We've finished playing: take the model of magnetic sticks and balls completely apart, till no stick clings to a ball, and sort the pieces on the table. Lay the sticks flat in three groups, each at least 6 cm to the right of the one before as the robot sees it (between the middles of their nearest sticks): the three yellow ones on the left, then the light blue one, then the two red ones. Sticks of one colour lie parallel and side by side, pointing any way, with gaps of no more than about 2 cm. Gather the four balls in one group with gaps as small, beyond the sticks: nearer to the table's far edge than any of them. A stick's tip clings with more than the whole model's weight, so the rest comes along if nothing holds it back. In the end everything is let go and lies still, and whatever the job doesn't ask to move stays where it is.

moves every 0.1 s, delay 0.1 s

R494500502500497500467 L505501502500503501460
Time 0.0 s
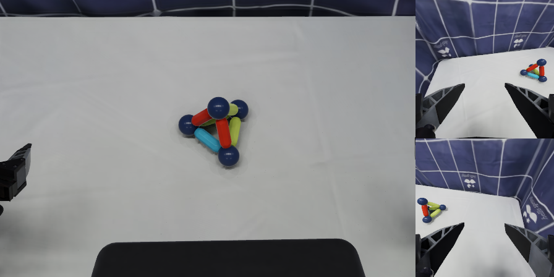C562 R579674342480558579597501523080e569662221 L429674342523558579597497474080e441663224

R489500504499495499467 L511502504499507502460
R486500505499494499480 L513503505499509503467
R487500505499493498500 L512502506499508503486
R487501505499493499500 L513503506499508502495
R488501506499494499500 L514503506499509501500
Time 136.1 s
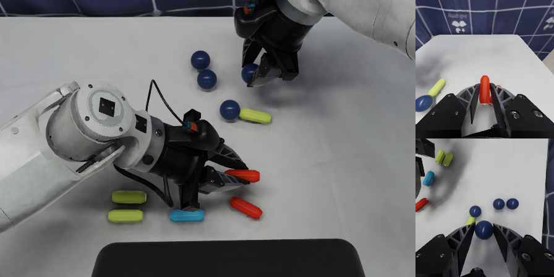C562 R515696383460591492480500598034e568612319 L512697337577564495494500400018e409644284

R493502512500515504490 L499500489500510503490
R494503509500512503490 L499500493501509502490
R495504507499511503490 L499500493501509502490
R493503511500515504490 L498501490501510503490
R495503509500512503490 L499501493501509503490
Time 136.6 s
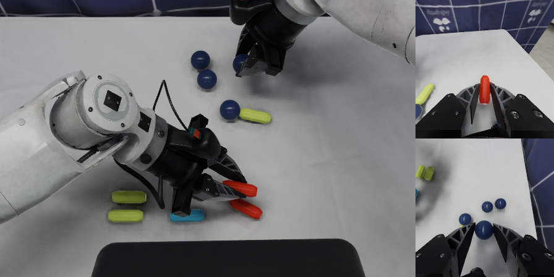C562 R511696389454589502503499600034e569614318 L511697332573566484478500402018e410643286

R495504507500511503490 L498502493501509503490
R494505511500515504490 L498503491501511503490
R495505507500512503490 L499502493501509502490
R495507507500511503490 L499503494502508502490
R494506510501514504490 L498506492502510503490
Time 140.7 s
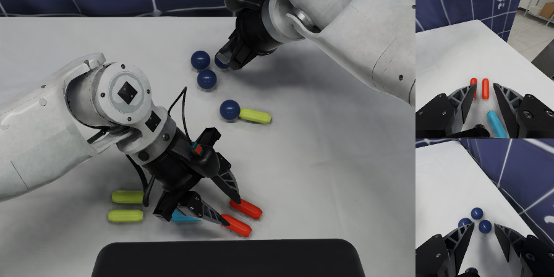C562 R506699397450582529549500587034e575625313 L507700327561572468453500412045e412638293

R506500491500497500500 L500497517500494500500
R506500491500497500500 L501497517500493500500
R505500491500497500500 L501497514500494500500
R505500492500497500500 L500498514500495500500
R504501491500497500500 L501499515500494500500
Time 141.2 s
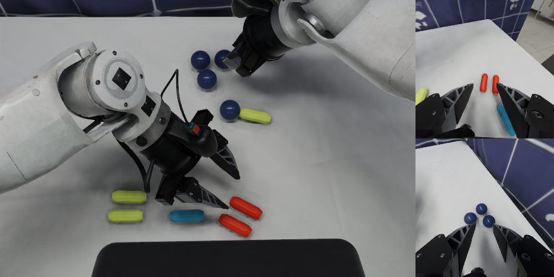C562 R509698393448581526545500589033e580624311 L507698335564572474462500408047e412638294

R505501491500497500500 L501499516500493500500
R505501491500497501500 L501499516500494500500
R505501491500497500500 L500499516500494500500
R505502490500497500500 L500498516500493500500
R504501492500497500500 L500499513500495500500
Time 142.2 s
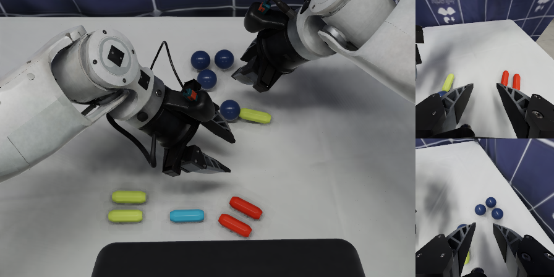C562 R512697385445580521536500593033e587623308 L506698349568572487482500402047e415639296

R505503489500497500500 L500500516500493500500
R504502492 L501500513500495499500
R504504492500497500500 L501501512500495499500
R505505491500497500500 L501502514500494500500
R506505490499497500500 L500503514499494500500
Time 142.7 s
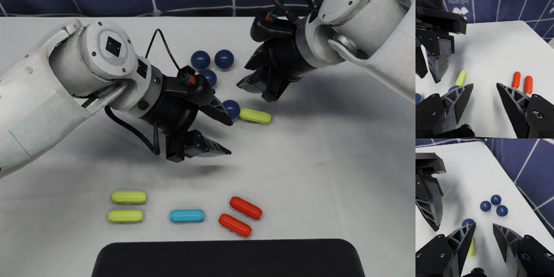C562 R514698381443580519531500595033e591623306 L506698357569572495492501400047e416639296

R505505490499497500500 L500503514499494500500
R505504491500497500500 L500502515499493500500
R504504490500497500500 L501501514500494500500
R504505491500497500500 L501501512500495500500
R503504494e502505496 L500501507e505505499
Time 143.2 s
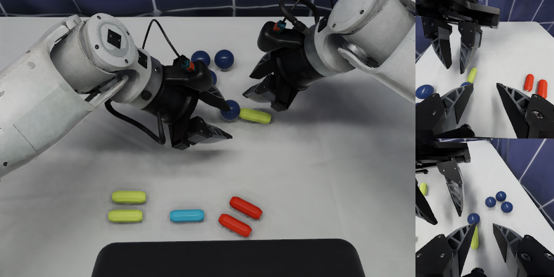C562 R516699378442580516527500596033e593622304 L506699363569572501502500400047e418640297

R503504494499498500500 L500502507500497500500e505506499
R502505493 L501504507499496500500
R503505493500498500500 L500504507499496500500
R502504493 L500503507499497500500
R502504494500498500500 L500503506499497500500
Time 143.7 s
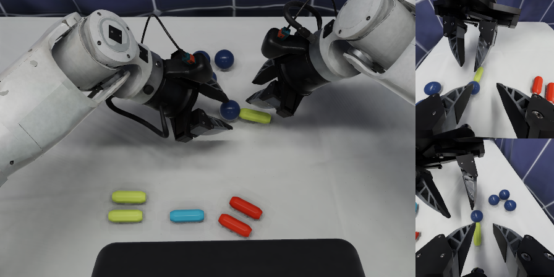C562 R517700375441579515524500597033e594623303 L506700367569572505507500400047e420641297

R502504495 L501503506500497500500
R503504495499498500500 L501502506
R502504495 L500503504499498500500
R503504496 L500502505499497500500
R503503496 L500501506
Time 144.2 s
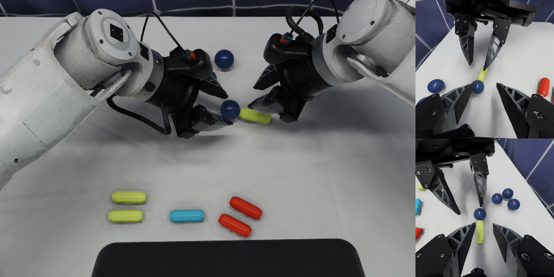C562 R518700374441579513522500598033e595623302 L506700370569572508511500401047e421642298

R502503496500498500500 L501502505500498499500
R502504496 L500502505500498499500
R503504496 L501502504500497500500
R503504496 L501503504
R502504495500498500500 L501502503499498500500
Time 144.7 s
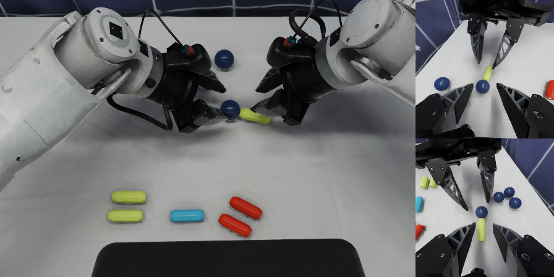C562 R519701372440579512520500598033e596623301 L506701372569572511515500401047e422642298

R501504495 L500502505
R502503496 L500502504
R501503497 L501501502
R501503498
R500502498
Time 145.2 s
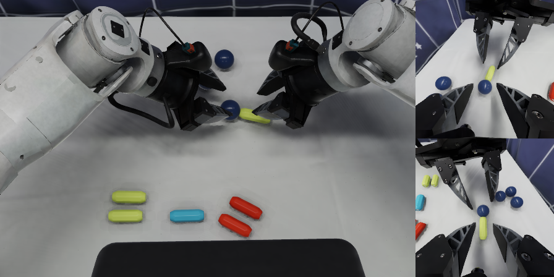C562 R519701372440579512519500598033e596623301 L506701374569572511516500401047e423642299

R500502498
R500502498
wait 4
R498506500 L502504501
R497511501 L503509501
R496515501 L504512500
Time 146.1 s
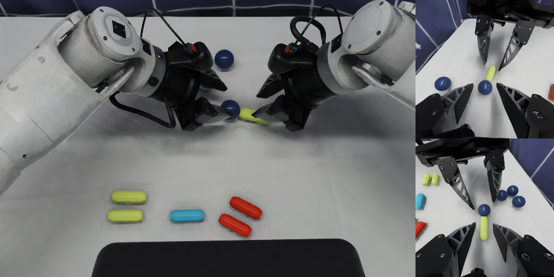C562 R519704371440579511519500598033e596624301 L507703374569572511516500401047e424642299

R497510501 L503509499
R497511501 L503510498
R497513503 L503512499
R497511501 L503511498
R497507500 L502508498
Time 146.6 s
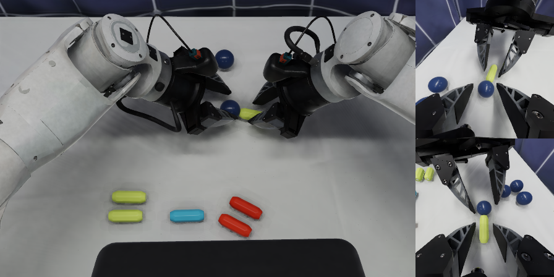C562 R517709371440579511519500598033e593627302 L508707374569572511516500401047e427643299

R498506502 L502507499
R499505502500500499474 L501506499500499500475
R499502501500500499474 L500504498500499500475
R499500501500501500487 L500502498499500500486
R499499501500501500490 L500501498499500500489
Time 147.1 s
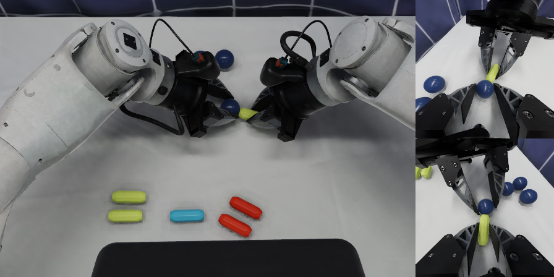C562 R517711371440580511519500598018e592627302 L509708375569572512517500401034e427644299

R500499501500500500490 L500501498500500500489
R500499501500500500490 L500501498500500500489
R502499501 L497500499
R505499500 L494499500
R507494500 L493494501
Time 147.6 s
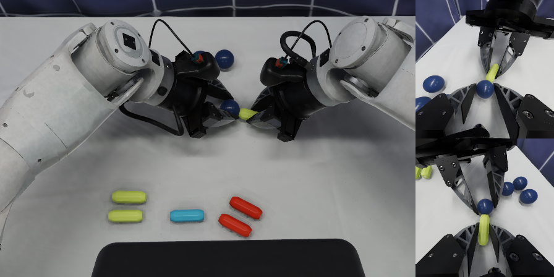C562 R517711371440579511518500598018e592627302 L508708374569572511516500401034e427644299

R508490500 L493489503
R508489502 L494487503
R503486501 L497485503
R502485500 L498484502
R502483500 L498483503
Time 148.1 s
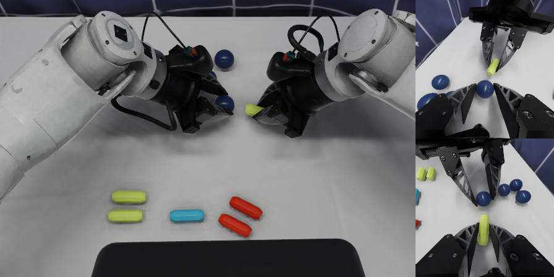C562 R519706371441580511519500598018e595625301 L506703374568572511517499401034e424642299

R502484501 L499482502
R502484501e505499496 L498483502
R501490501e503501496 L499489502
R501499499 L499495502
R501502497 L499498501
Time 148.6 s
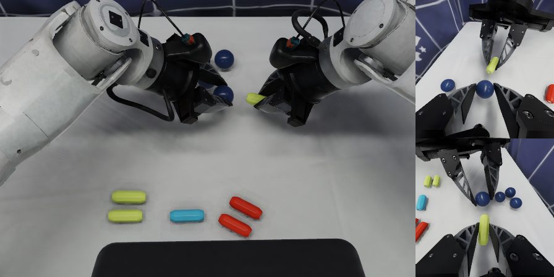C562 R520700372440579512519500598018e597624300 L506698374569572511517500401034e423641299

R501501499 L499498502
L499499502
L499499502
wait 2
R499500494 L500499503
R497498488 L501499505500499501490
R496497485500499500490 L503499505500499502490
R497496486 L503500504
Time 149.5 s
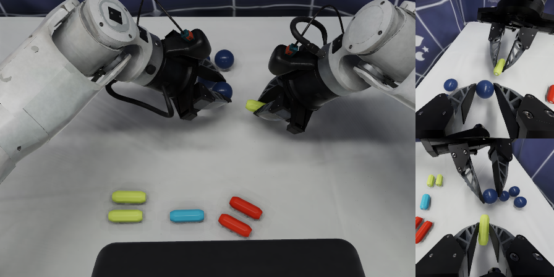C562 R519700367441580511518500598018e599624299 L506697376568573512518500402034e423640300

R497496486500499499490 L503500504499499502490
R497496486 L502500504
R497496489 L503499503
R496498490500499500490 L502501503500500502490
R493498489 L503501503
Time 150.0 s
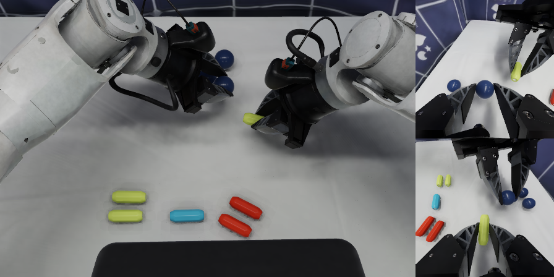C562 R518699361442581510517500599018e602623296 L506697378566574513519500402034e425639302

R491497487500499500490 L503500504500500502490
R491497486 L502500504
R492498487500499499490 L503500503500499501490
R492498487 L502500503500499502490
R491497487500498500490 L502500504
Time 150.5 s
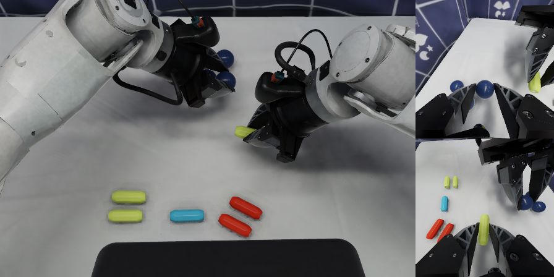C562 R514698355443581509515500599018e603623295 L507697381563576514521500402034e427638304

R493498490 L503500503
R493499491e500506497 L502502502499500501490
R490499490500499499490e499507497 L502502502499499502490
R488500488 L502502503
R486499489 L503503503
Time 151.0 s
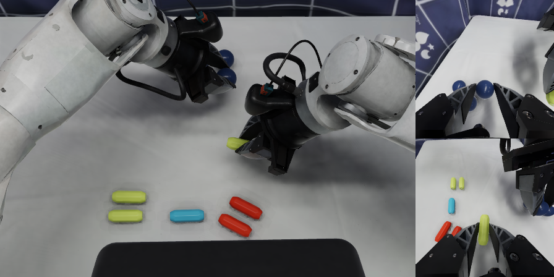C562 R510698350443582507514500599018e603625294 L507697382562577514522500402034e429638305

R487499489500499500490 L502503503500500502490
R486498489 L502503503
R486498489500498500490 L503502503
R488498491 L502503502500500501490
R488499491 L502503502500499501490
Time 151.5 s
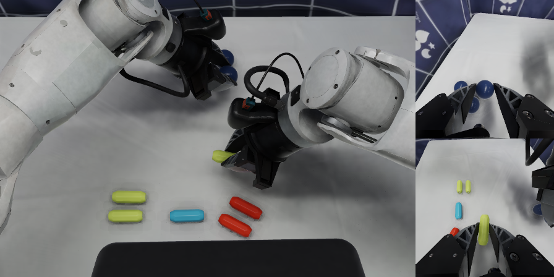C562 R505697345444583507512500599018e601627294 L508698384560579514523500403034e432637307

R488499490500499500490 L502503502499499502490
R486499488 L502504502
R486499489500498500490 L502503503
R486499489 L502504503500500501490
R486498490500498499490 L502503502
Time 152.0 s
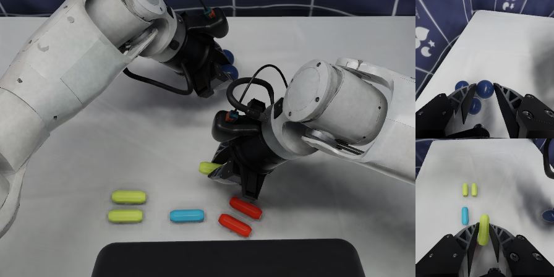C562 R500698340445583505510500599018e600628295 L508700386558580514524500403034e434636308

R486499489 L503503502500500502490
R488498491 L502503502
R488499491 L502503502
R487499491500499500490 L501504502500499501490
R485499490 L501504501
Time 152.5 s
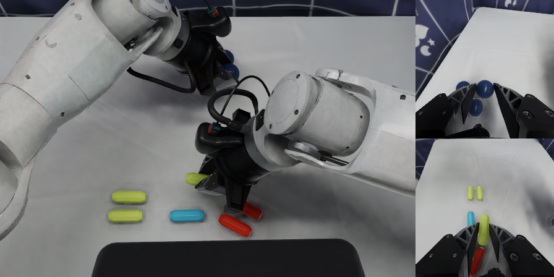C562 R495698336446584505509500600018e597630296 L508701387557581515525500403034e436636309

R484499490500498500490 L502504500
R484499490e492499508 L501504500
R484499490e492498508 L502504500
R486497493501498500490 L502504501500500501490
R488497494 L502504501
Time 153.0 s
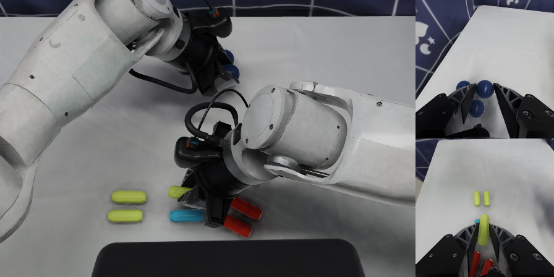C562 R489698331447584503507501600018e594631299 L508702388556581515525500403034e437636309

R487498494501498500490 L502503500
R486499493 L501503500
R484500492500499499490 L501504499
R484500492e488499510 L501504499
R483500492500498500490e488497511 L501505498
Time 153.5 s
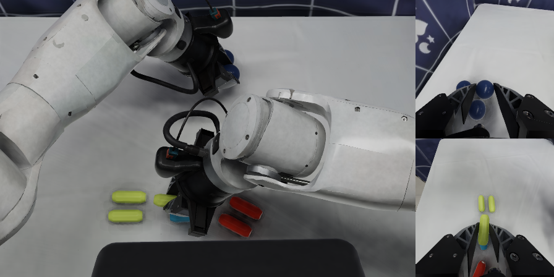C562 R483699327448585503506501600018e590633301 L509703388556581515526500403034e438636309

R485499496 L501505498
R484498496 L501506498
R487499495 L502505498
R487501495499499500490e489496509 L501505498
R487502495500498499490e488494511 L501505498
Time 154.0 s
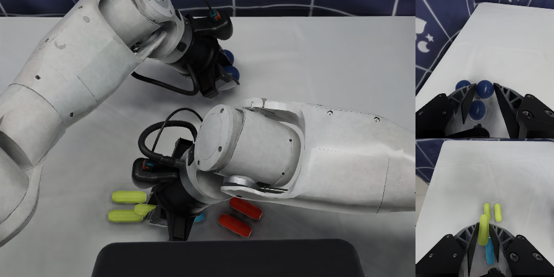C562 R477700324448586501504501600018e584633304 L509704388556581515526500403034e438636309

R485500498 L501506498
R484500496 L502505498
R485503494500499500490 L501505498
R485503493e486495510 L501505498
R485503494499499499490e485492512 L501506497
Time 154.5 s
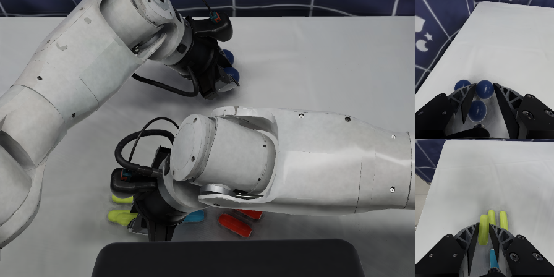C562 R470702321449586501502501600018e579633307 L508706389556581515526500403034e439637309

R489499500 L502505497
R493503501 L502504498
R497511499 L501503498
R497514499e495496504 L501503498
R497514499e494495505 L501504498
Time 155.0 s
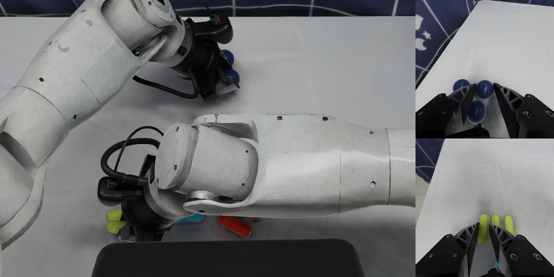C562 R467707320450587500502501600018e575632310 L509707388556581515526500403034e439637309

R497512503 L501504498
R498507502 L501503498
R499507500 L501504499
R498509500 L501505499
R499507500500500500514e496494504 L501504499499500501514
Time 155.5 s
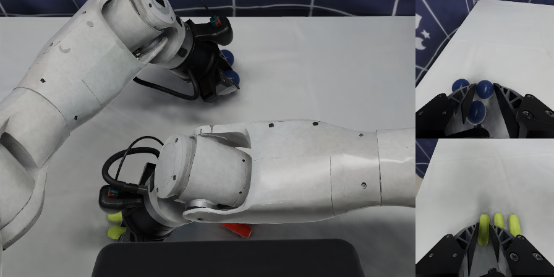C562 R467711320450587500502501600019e573631311 L509708388556582515526500403035e440637309

R499502500500500500507e497491506 L501502498499500501510
R499497503 L501500499500500500506
R499497503
R500494501 L498494499
R501490501 L497488498
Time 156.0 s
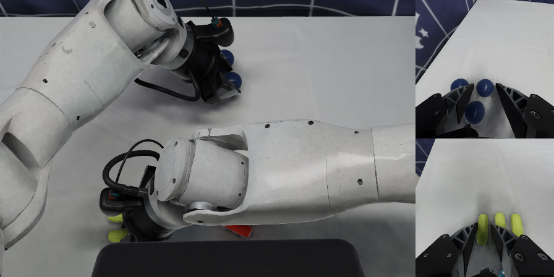C562 R467711320450587500501501600025e572629312 L509708388555582515526500403044e439637309

R501488501e503488505 L497485499
R502488501e503486505 L497484500
R502487502 L497484500
R502489502 L497486500
R503489501 L495487499500500500517
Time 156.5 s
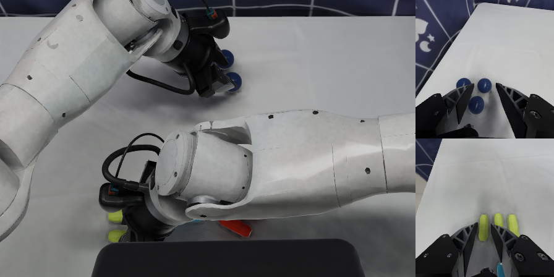C562 R468706320450587500501501600025e574625313 L507701387555582514526500403047e434636309

R504489501 L492487499500500500517
R505488501e506485504 L491486499501500500510
R505488500e506483504 L491487499
R505487502 L492487498
R505487501 L491487498
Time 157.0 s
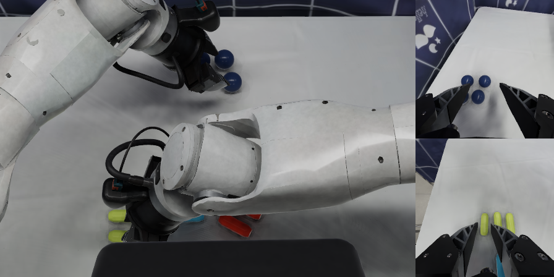C562 R470701320450587500501501600025e576621314 L502695386555582515526500403059e430635308

R506488500 L492486498
R505488501 L491487498e493501497
R507489500501500501535e506483502 L491487498e493501496
R508489499501500501535e507481502 L491489497
R510488501501500500522 L490490497
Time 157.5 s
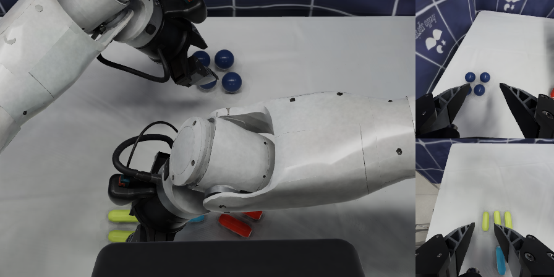C562 R473696318450587500501501600055e579616314 L498689385555582515525500403059e425634306

R509488500501500500505 L490489497
R509489498 L490488498
R508489498 L491487498
R509489499e507484500 L491487498
R507492499e504483501 L493490499
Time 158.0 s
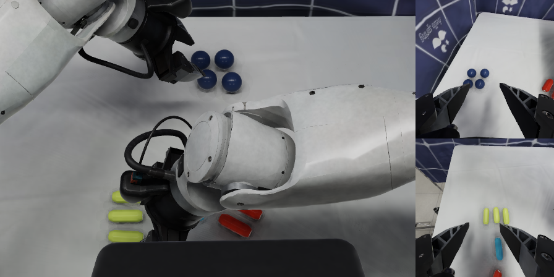C562 R477691317450586500501501600060e583612313 L493684383555582515525500403059e421633305

R506492502 L496495500
R505492500 L499498500
R505493499
R505494499
R504494499e502487500
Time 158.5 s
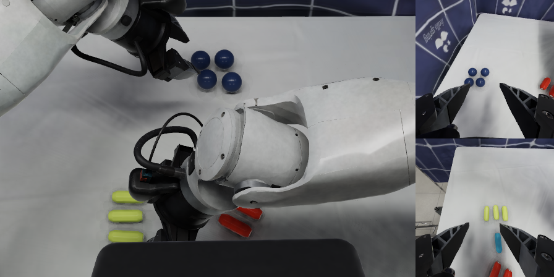C562 R480688317450587501501500600060e585607313 L492683383555582515526500403059e420632304

R504494498e501486501
R503494501
R503495500
R503496499
R503495498
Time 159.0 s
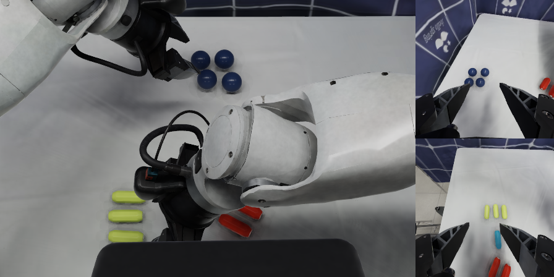C562 R482686317450587501501500600060e587603313 L492683383555582515526500403059e419632304

R504495498
R504495499e501489500
R503495500e501488500
R503494501
R503495499
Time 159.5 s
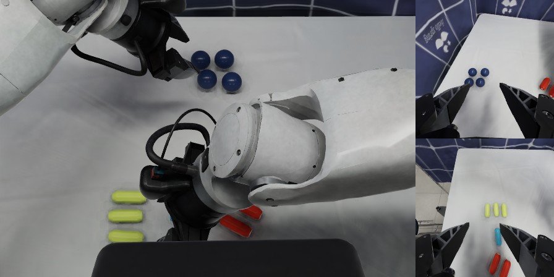C562 R483685316450587501501500600060e588600312 L492683383555582515526500403059e419632304

R502497499
R501498499
hold
hold
hold
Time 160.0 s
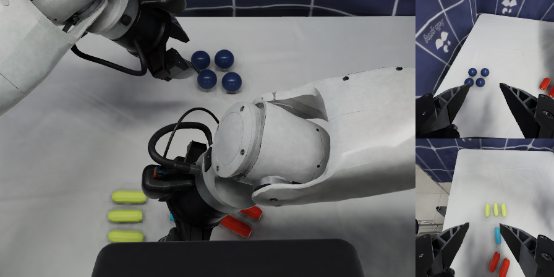C562 R484684316450586501501500600060e589599312 L492683383555582515526500403059e419632304

hold
hold
hold
hold
hold
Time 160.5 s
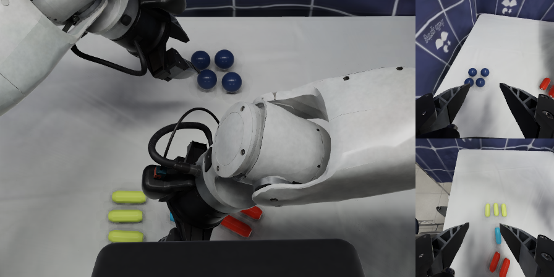C562 R484684316450586501501500600060e589599312 L492683383555582515526500403059e419632304

hold
hold
hold
hold
hold
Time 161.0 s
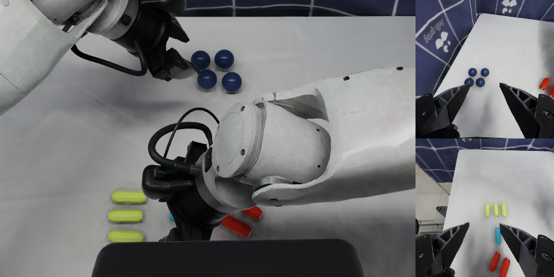C562 R484684316450586501501500600060e589599312 L492683383555582515526500403059e419632304

done
